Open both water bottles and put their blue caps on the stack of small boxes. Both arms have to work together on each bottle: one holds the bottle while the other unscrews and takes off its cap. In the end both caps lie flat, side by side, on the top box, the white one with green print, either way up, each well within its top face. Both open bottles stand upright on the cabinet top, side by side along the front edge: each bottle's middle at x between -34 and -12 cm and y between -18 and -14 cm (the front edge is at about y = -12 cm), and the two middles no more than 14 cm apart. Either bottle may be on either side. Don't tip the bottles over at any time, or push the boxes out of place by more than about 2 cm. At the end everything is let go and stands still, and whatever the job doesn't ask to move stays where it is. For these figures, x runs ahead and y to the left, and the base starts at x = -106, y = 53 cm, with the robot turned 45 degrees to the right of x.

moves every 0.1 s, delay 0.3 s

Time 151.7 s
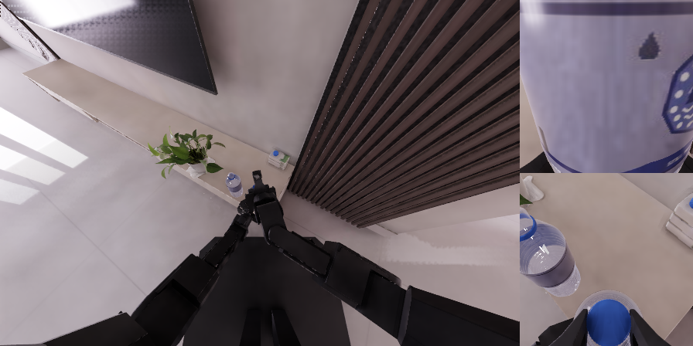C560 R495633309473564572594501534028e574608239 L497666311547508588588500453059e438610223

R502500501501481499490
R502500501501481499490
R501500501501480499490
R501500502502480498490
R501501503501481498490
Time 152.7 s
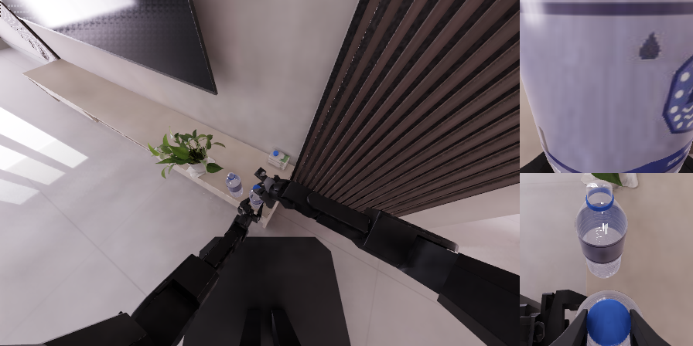C560 R495632308434564539552502585028e597593257 L498666310548508587588500452059e438610223

R501501504500481499490
R501501504500481498490
R501501505501481499490
R501500504501481499490
R500502504500481498490
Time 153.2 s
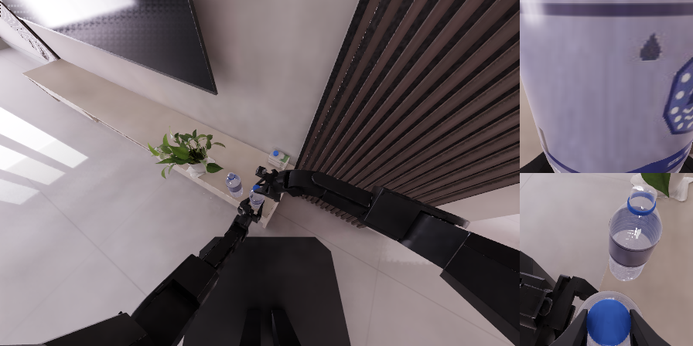C560 R495632307424564511515501599028e600584270 L498666310548508588588500452059e438610223

R500505504500481497490
R497498505500490497490
R497489505500498498490
R500478505500504500490
R503471509501509501490
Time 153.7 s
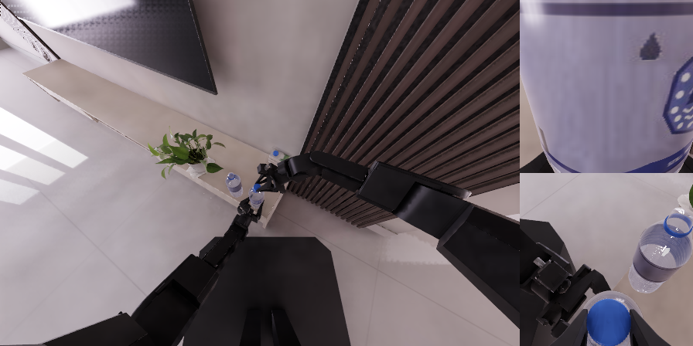C560 R496629308424564488484500599028e598575281 L497666311547508588588500453059e439610223

R510480515501514501490
R512492517501517501490
R512503511499518501490e510516477
R511505510499518501490e508517476
R511502514500518501490
